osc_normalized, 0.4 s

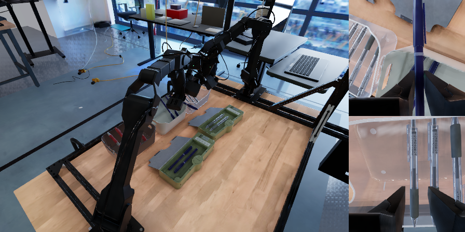R 211 -229 94, 34 -2 -94, 7 100 0, 21. L 159 -44 138, 7 -32 -95, -30 90 -32, 8. Camera -258 517 629, 49 -59 -64, -77 -63 0

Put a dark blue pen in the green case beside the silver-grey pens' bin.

[0.000, 0.000, 0.000, 0.000, 0.000, 0.000, 0.47, -0.258, -0.117, -0.065, -0.053, 0.166, 0.344, 1.00]
